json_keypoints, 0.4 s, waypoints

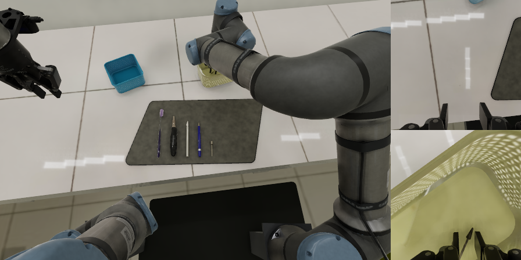R 728 -73 19, 1 7 -100, 27 96 7, 22. L 389 398 308, 0 0 -100, 2 -100 0, 40. Camera 74 -1 748, 43 1 -90, 1 -100 -1
{"right": {"points": [726.1, -80.6, 139.0, 722.2, -93.1, 17.8, 733.4, -52.5, 20.6]}, "left": {"points": [389.1, 399.0, 428.0, 389.5, 368.3, 308.2, 388.1, 428.6, 307.9]}}

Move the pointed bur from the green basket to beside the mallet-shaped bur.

{"right": {"points": [725.2, -79.9, 136.7, 721.4, -91.8, 15.6, 732.2, -52.7, 18.2]}, "left": {"points": [389.1, 399.0, 428.0, 389.5, 368.3, 308.1, 388.1, 428.6, 307.8]}}
